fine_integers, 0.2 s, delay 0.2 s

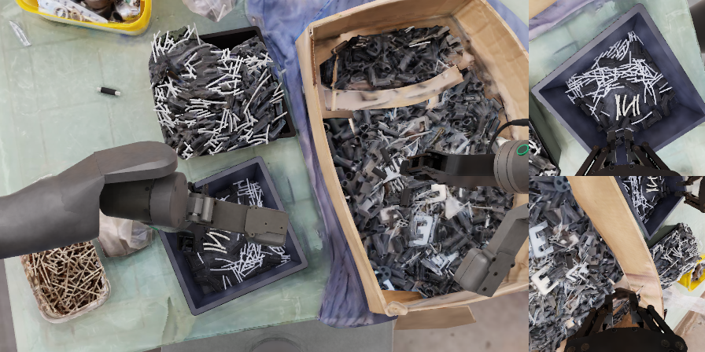R 311 -151 179, 10 57 -82, 14 81 58, 19. L 246 114 78, -3 -17 -98, -99 13 0, 11. Camera 163 29 1059, 15 1 -99, 4 -100 0
31077,-15132,17942,2624,29314,9269,1922,24558,11442,7816,19859,-22537,1692,1104

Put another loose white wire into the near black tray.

31063,-15127,17936,2620,29305,9268,2037,26124,17411,8811,21758,-21272,1474,1044
